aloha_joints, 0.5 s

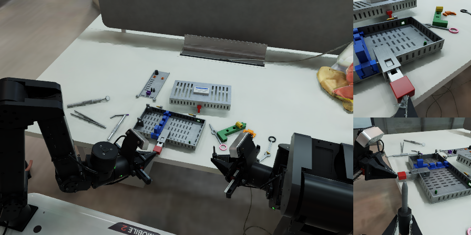R joints -2 86 17 37 -70 -30, 258 -145 85, 30 93 -20, 95 -31 -2, 11. L joints -54 109 16 74 -20 -5, 270 44 18, 81 -50 -31, -53 -85 1, 0. Camera -213 -181 690, 68 21 -70, 30 -95 0
[-0.949, 1.903, 0.280, 1.288, -0.356, -0.093, 0.00, -0.043, 1.500, 0.301, 0.647, -1.222, -0.529, 0.13]

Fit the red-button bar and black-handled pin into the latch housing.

[-0.895, 1.913, 0.315, 1.276, -0.293, -0.070, 0.00, -0.043, 1.500, 0.301, 0.646, -1.222, -0.529, 0.00]
